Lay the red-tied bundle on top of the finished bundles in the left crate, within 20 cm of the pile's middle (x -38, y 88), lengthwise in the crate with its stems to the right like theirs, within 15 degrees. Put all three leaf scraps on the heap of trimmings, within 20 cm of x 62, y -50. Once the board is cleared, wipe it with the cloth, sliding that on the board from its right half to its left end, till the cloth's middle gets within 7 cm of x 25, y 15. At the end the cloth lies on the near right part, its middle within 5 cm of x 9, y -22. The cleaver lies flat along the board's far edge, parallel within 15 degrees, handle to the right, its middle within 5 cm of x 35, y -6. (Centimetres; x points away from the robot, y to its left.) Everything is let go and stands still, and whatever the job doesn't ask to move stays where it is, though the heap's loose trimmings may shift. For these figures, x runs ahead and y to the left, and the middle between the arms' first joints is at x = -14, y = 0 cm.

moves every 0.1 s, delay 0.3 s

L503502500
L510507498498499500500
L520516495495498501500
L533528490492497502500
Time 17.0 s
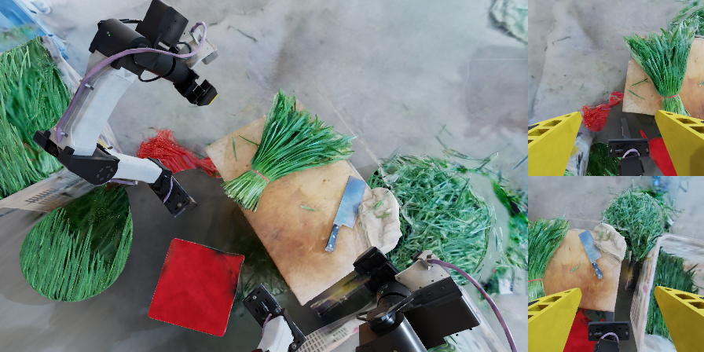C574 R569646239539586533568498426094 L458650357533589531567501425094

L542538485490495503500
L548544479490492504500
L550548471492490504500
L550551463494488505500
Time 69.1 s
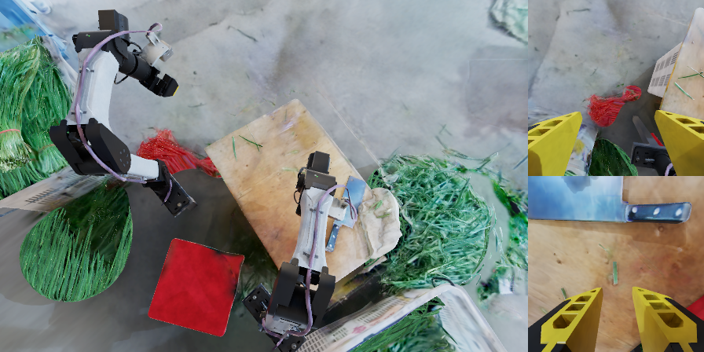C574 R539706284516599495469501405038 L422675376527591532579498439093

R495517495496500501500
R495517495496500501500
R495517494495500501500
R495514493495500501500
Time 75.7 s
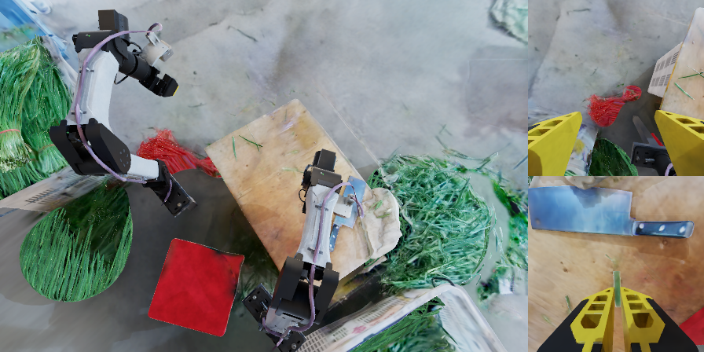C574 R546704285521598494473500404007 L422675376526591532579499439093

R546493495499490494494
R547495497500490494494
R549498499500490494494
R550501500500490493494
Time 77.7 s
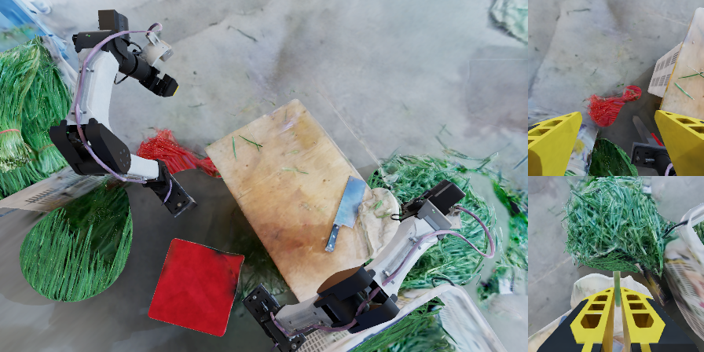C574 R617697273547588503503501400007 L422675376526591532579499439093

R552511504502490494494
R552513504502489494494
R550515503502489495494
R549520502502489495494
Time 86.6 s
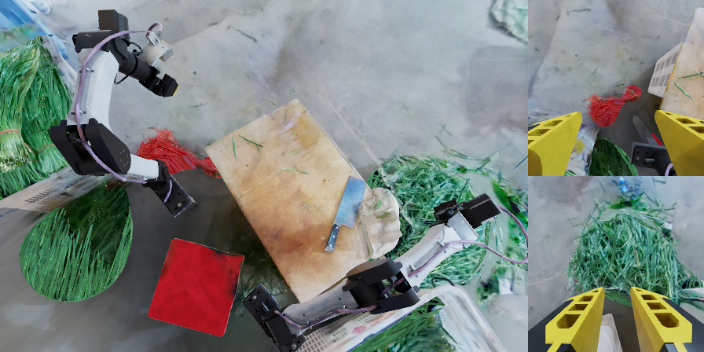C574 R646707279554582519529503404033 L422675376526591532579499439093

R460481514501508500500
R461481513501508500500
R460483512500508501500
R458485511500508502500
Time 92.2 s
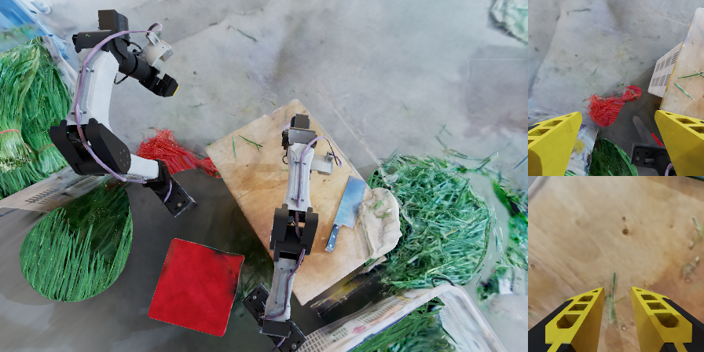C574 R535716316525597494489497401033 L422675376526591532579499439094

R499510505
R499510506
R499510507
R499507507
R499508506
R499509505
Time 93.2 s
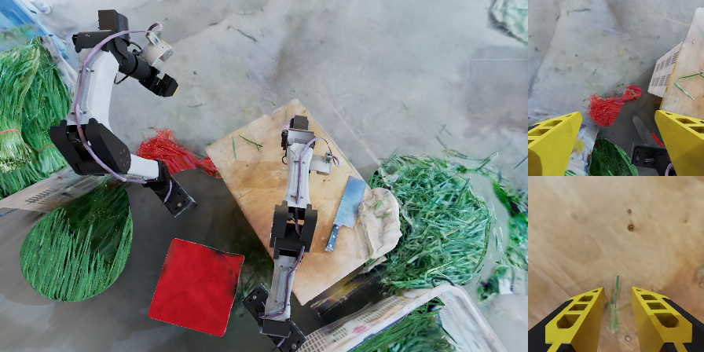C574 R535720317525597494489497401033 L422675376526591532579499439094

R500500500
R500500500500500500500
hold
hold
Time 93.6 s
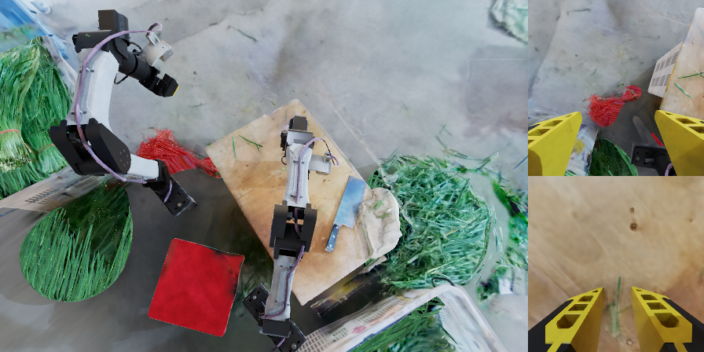C574 R535721318527596495489497401033 L422675376526591532579499439094

R500500500500500500466
R500501500500500500466
R500500500500500500488
hold
hold
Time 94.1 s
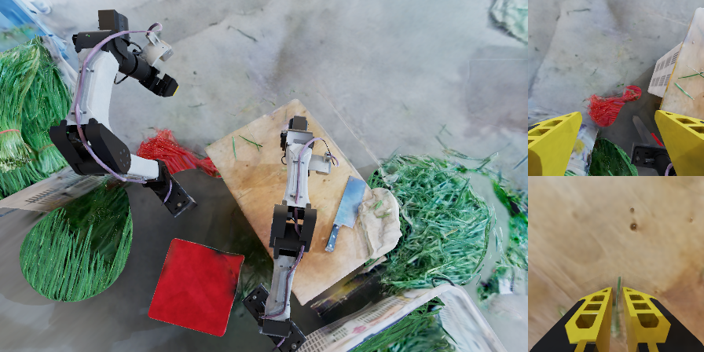C574 R535721318527596494489497401008 L422675376526591532579499439094

hold
R500486501
R500470501
R500472500
R499482497
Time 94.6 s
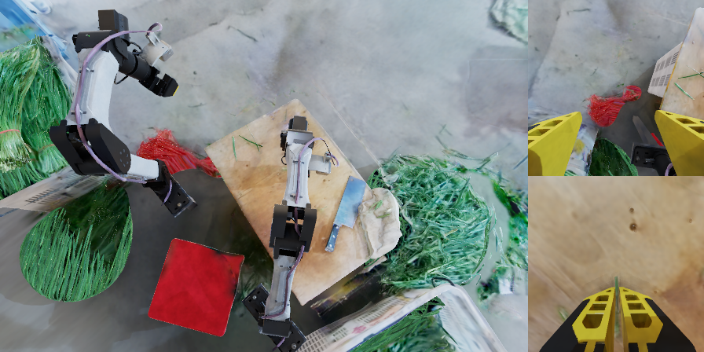C574 R535721318527596494489497401005 L422675376526591532579499439094

R499495491497500501496
R499498493
R499498495
R499498496
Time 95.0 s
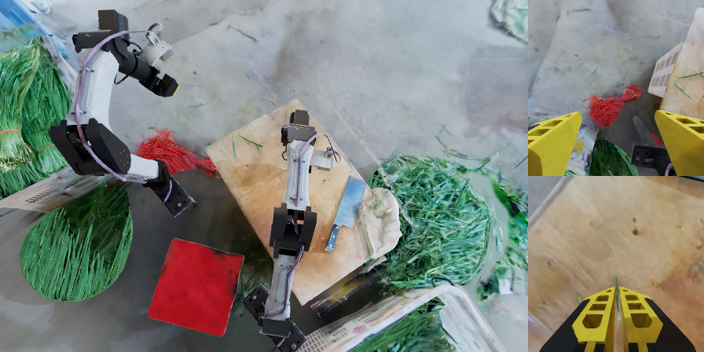C574 R535714319527596496489499401005 L422675376526591532579499439094

R499498496
R500497497
R500497498
R500496500
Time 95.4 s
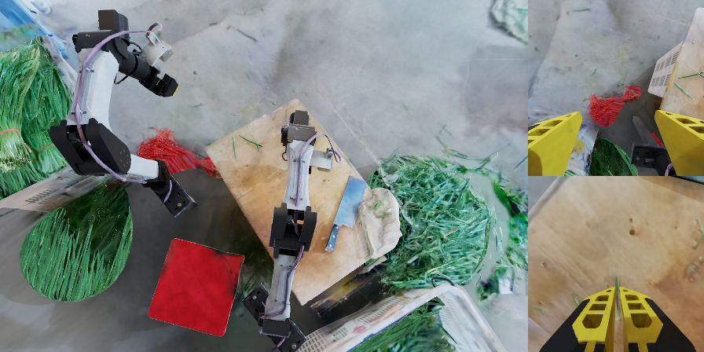C574 R535715318527596495489498401005 L422675376526591532579499439094

R500495501
R500495501
R500495501
R500495501
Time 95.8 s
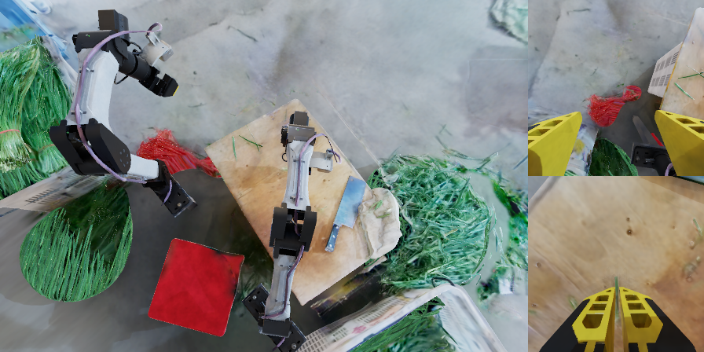C574 R535715318527596494489496401005 L422675376526591532579499439094

R500495501
R500496501
R500497501
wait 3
R507491498500499499496
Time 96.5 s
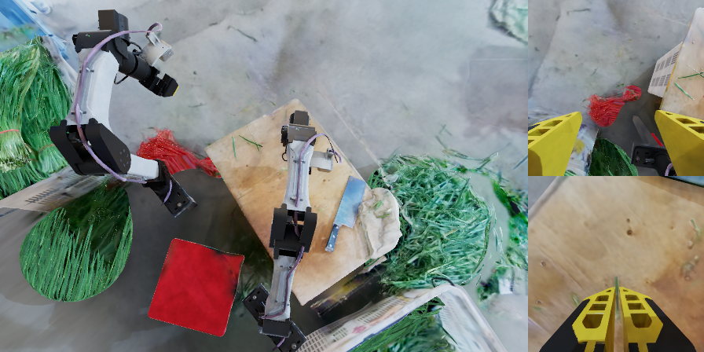C574 R535714318526596495489497401005 L422675376526591532579499439094

R515481495500498497496
R530469490501495495496
R545459487502493493496
R553463484501493492496
R553474484500493491496
R547488485498493492496
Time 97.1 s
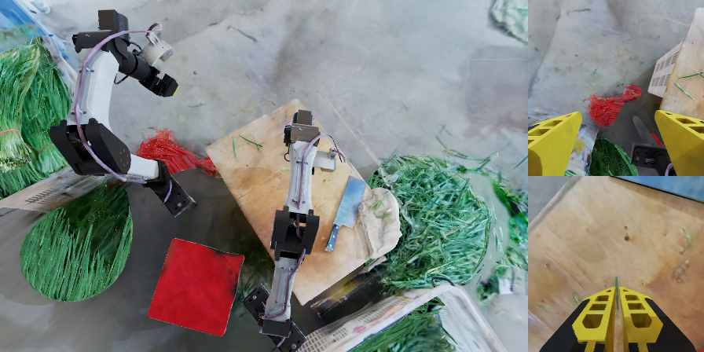C574 R538709316527596496492498400005 L422675376526591532579499439094

R544498488498492493496
R545499491500492493496
R545497493501492492496
R548495493502493491496
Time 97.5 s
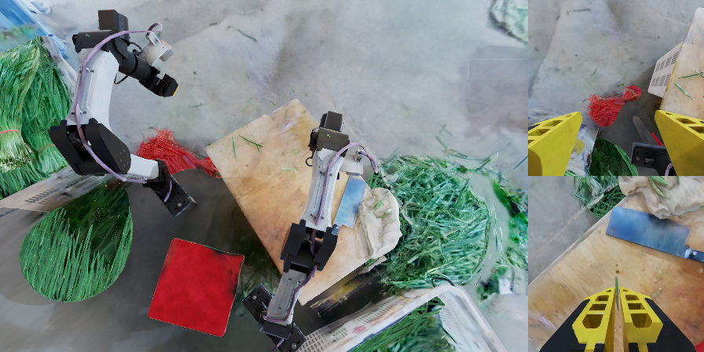C574 R554700310531595498495499400005 L422675376526591532579499439094

R550494494503493491496
R548496494503493491496
R549497494503493491496
R549497494503493491496
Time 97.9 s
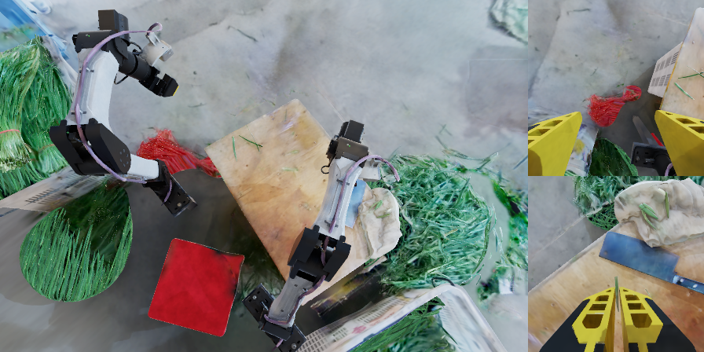C574 R567700305534594498500498400005 L422675376526591532579499439094

R549496495503493491496
R550495495503493491496
R550495495503493491496
R548495495503493492496
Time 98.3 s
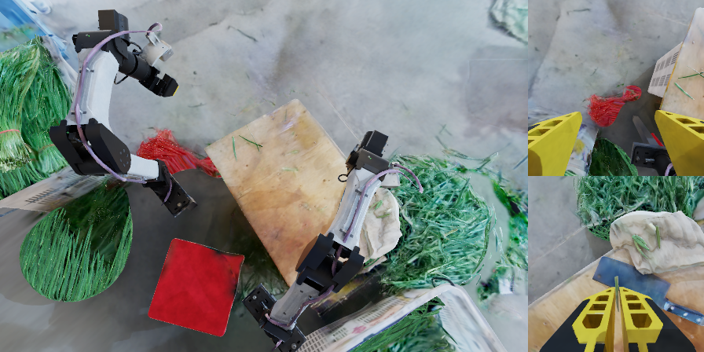C574 R580700300537593501504499400005 L422675376526591532579499439094

R548497495502492492496
R548498495502492492496
R547499497503492493496
R548501498503492493496
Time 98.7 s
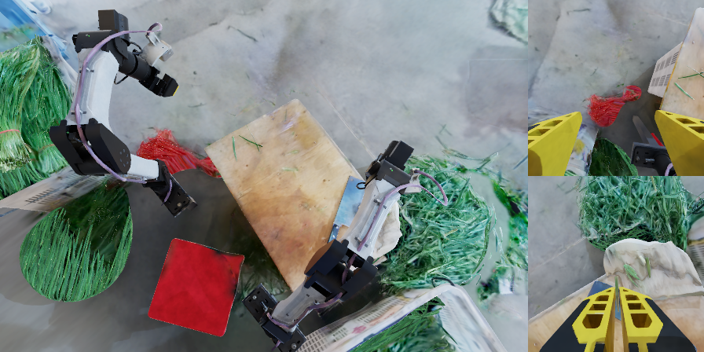C574 R594700295542591503508500400005 L422675376526591532579499439094

R550502499503492493496
R550504501503492493496
R551508500503492493496
R551512499502492494496
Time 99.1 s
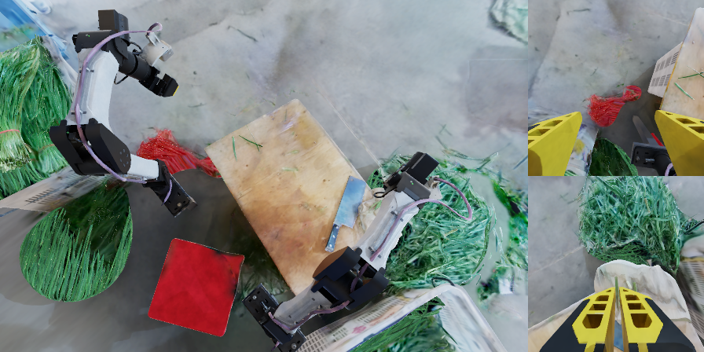C574 R607698290546589506513500401005 L422675376526591532579499439094

R550512499502492494496
R552510500502492494496
R552510499502492494496
R550510499502492494496
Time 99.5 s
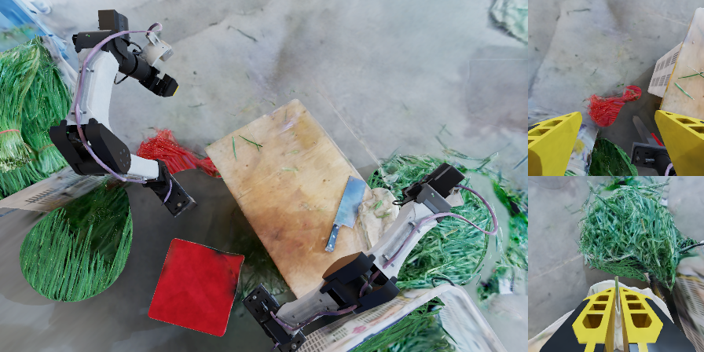C574 R621697286549587509518501402005 L422675376526591532579499439094

R548516496502492494496
R548521495501492495496
R547523496502492494496
R546528498502492494496
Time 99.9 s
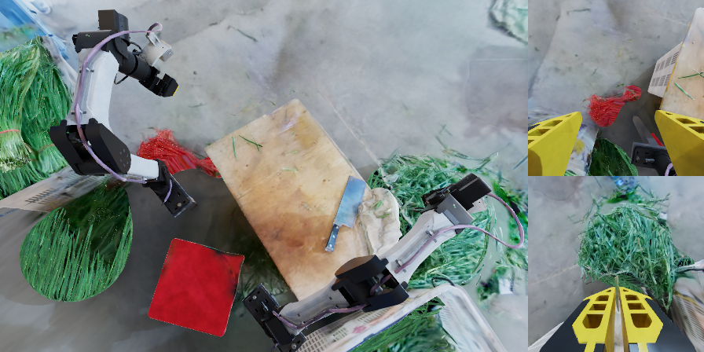C574 R635696282553584513522501403005 L422675376526591532579499439094

R542535497501491494496
R541536500502491493496
R537542502502491492496
R534545503503492491496
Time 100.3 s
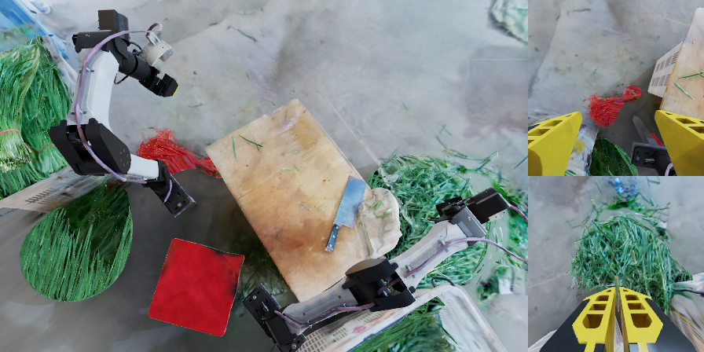C574 R648701278555582516527501404005 L422675376526591532579499439094

R532545504504492491496
R529551505503492491496
R526555505503493491496
R522556505503493492496
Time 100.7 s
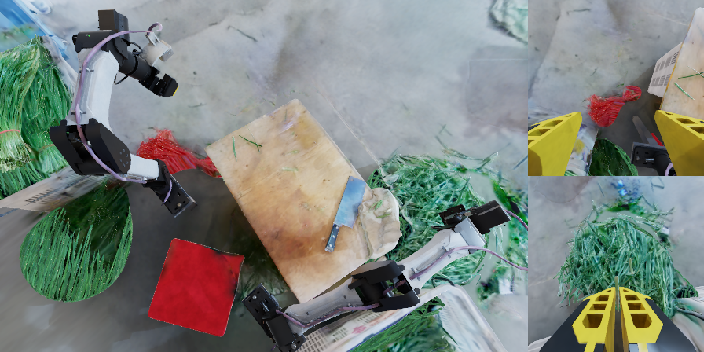C574 R656711275556580520533500405005 L422675376526591532579499439094

R518544506503495493496
R517536506503495493496
R516531505503496493496
R515531504503496493496
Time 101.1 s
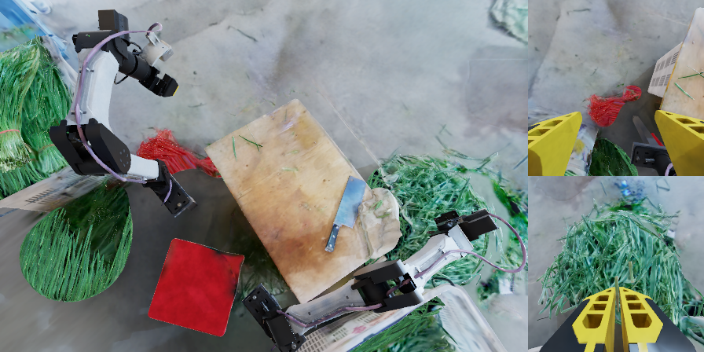C574 R660724274558578523537500407005 L422675376526591532579499439094

R512534503502497495496
R510535502502497496496
R508533502502497497496
R508529502502497497496
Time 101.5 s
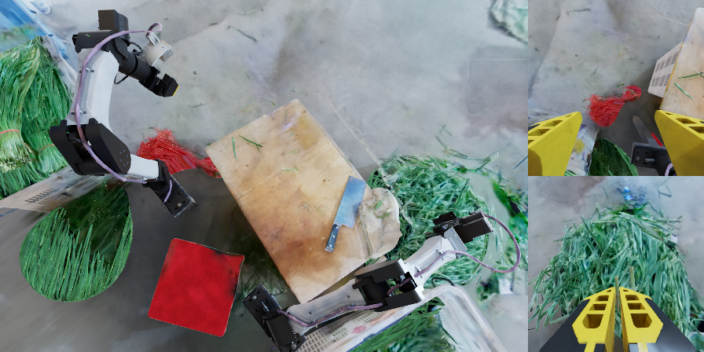C574 R663728275561575526540499408005 L422675376526591532579499439094

R508528502502498497496
R508529501501498497496
R507528502501498497496
R507523502502498497496
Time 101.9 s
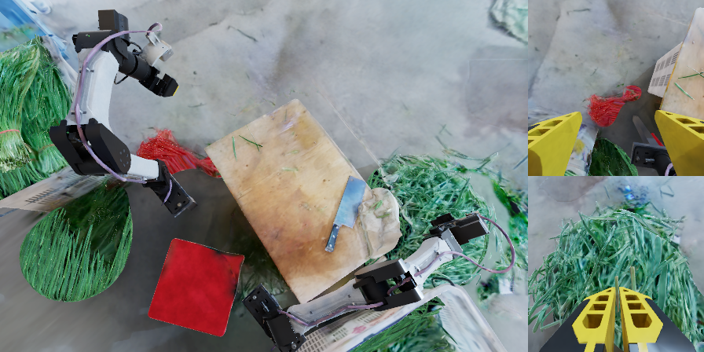C574 R664732274561574527541499409005 L422675376526591532579499439094

R507518503502498496496
R508514503502498496496
R507515502502499497496
R506516502502499497496
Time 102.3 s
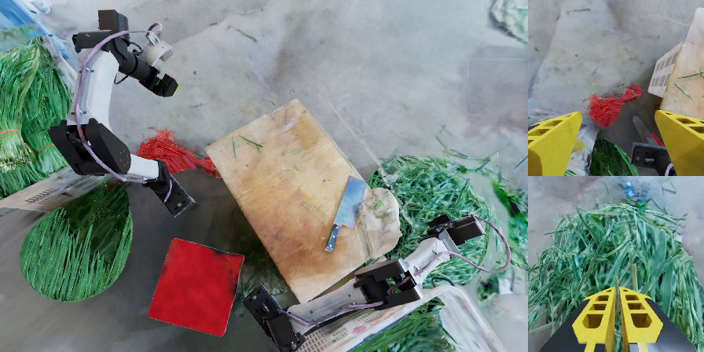C574 R664736274561575527542499409005 L422675376526591532579499439094

R506517502502499497496
R505515501
R504510501
R503501501
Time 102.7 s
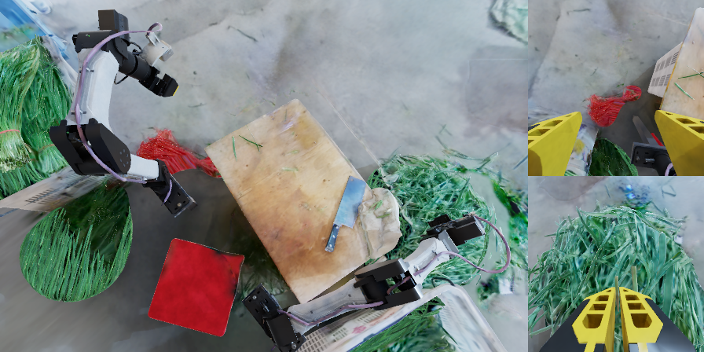C574 R665737274562573528542499409005 L422675376526591532579499439094

R502497502
R501497502
hold
hold
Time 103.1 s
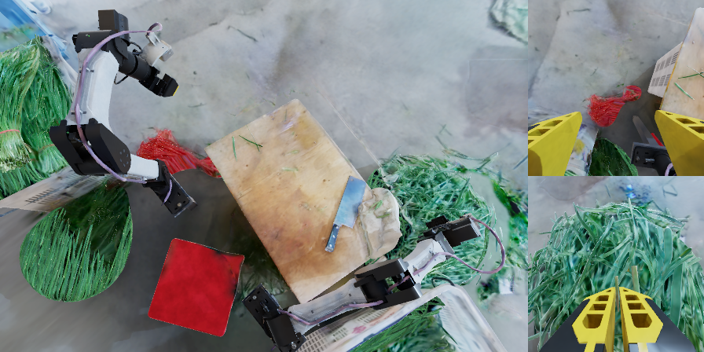C574 R666740274563572529543500410005 L422675376526591532579499439094

hold
R499499500500500501530
R499499500500500501530
R499497500500500501521
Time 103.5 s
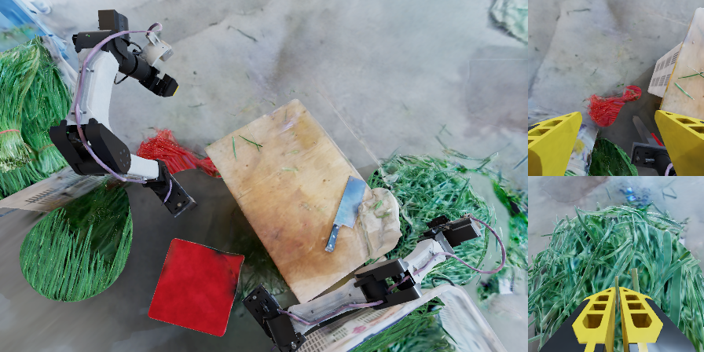C574 R666740275563571530543500410005 L422675376526591532579499439094

R499494500
R498482500
R497470501
R492449503499496501500
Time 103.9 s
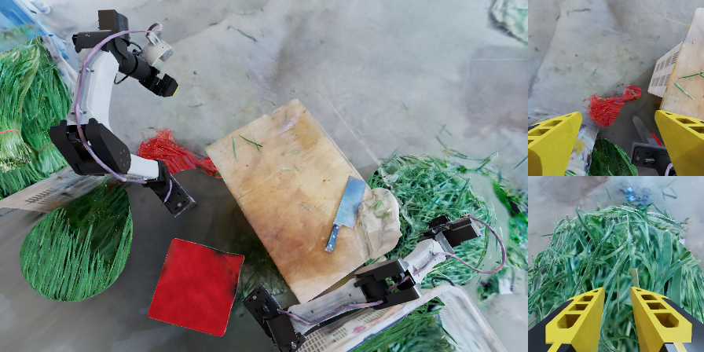C574 R666740275563571530543500410033 L422675376526591532579499439094

R488427505499493500500
R492428505499494498500
R488422508499492497500
R480427509498490499500
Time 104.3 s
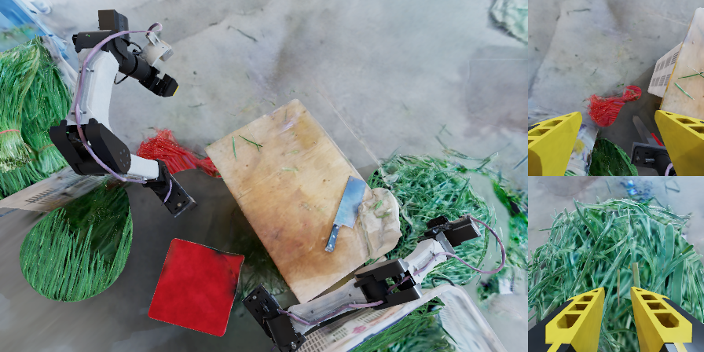C574 R664739274560575529544500410033 L422675376526591532579499439094

R462438513497487502500
R449443519496485503500
R444453522497486503500
R447461524498487501500
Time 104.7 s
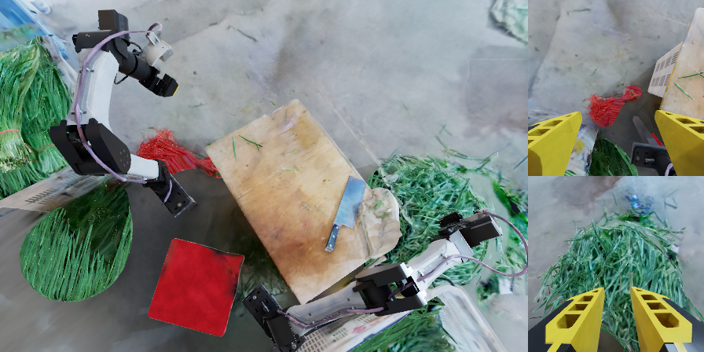C574 R662720275560573533550498413033 L422675376526591532579499439094

R452471520498490500500
R455478517498491500500
R458479517499492498500
R461476517501493497500
